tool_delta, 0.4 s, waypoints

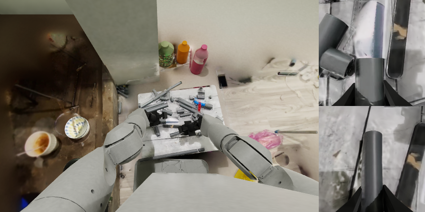R 129 1087 193, -59 79 -16, -27 0 96, 25. L -15 1084 275, 53 85 6, 11 0 -99, 33. Base. Camera 1107, -2 94 34, 100 2 0

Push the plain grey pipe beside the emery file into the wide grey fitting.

R513504502499500500475 L490508493500500500467 B500500500
